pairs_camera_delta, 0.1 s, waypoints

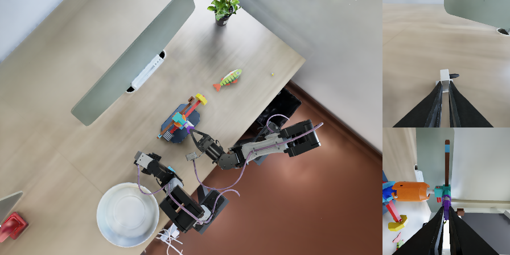R 5 17 933, -73 -68 7, -3 -7 -100, 7. L -247 141 1132, -74 -39 55, 52 -85 9, 10. Camera 1176, 0 -10 -100

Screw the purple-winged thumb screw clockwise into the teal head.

R: position x=+0 y=+0 z=-1 rotation rx=-0.4 ry=-0.1 rz=+0.2 grip=-7 | L: position x=+1 y=+0 z=+0 rotation rx=+0.0 ry=-0.1 rz=-0.1 grip=-10
